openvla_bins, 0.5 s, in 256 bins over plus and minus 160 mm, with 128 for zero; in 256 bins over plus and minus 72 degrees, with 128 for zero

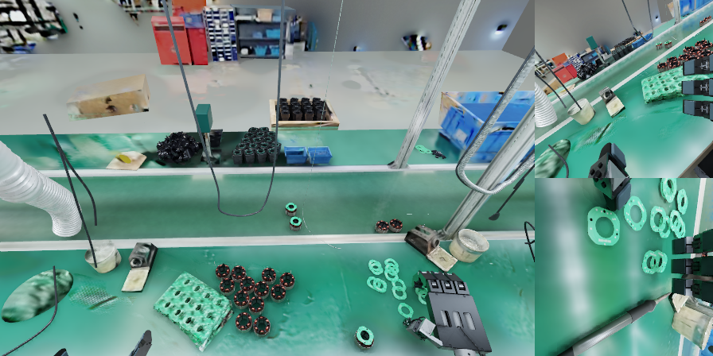R 446 394 752, 8 63 78, -72 58 -39, 97, tips -115 -48 141, -146 -156 135, -122 -179 135, -95 -196 128. L -408 394 577, -30 -32 90, 95 -18 25, 114, tips -111 41 144, -161 174 130, -136 197 130, -109 215 122. Base. Camera 816, 0 -75 -66

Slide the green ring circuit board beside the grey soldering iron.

136 133 122 128 128 128 215 128 128 128 128 128 128 128 128 128 128 128 128 128 128 128 128 128 128 255 128 128 128 128 128 128 128 128 128 128 128 128 128 128 128
